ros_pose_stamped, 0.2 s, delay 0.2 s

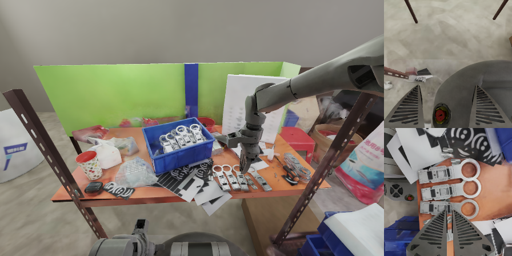R 414 -211 41, 0 1 -100, 100 3 0, 11. L 215 224 -228, 41 0 -91, 0 -100 0, 119. Base. Camera -121 24 588, 86 1 -50, 0 -100 -1
right_pose: {position: {x: 0.4145, y: -0.2115, z: 0.0412}, orientation: {x: -0.697, y: -0.717, z: -0.005, w: 0.001}}
right_gripper: {position: 0.0112}
left_pose: {position: {x: 0.2148, y: 0.2238, z: -0.2278}, orientation: {x: -0.977, y: 0.001, z: -0.212, w: 0.001}}
left_gripper: {position: 0.1188}
base: {forward: 0.0000, left: 0.0000, turn_left: 0.000}

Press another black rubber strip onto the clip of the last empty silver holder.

right_pose: {position: {x: 0.4151, y: -0.2132, z: 0.0428}, orientation: {x: -0.698, y: -0.716, z: -0.005, w: 0.001}}
right_gripper: {position: 0.0130}
left_pose: {position: {x: 0.2149, y: 0.2238, z: -0.2276}, orientation: {x: -0.977, y: 0.001, z: -0.212, w: 0.001}}
base: {forward: 0.0000, left: 0.0000, turn_left: 0.001}
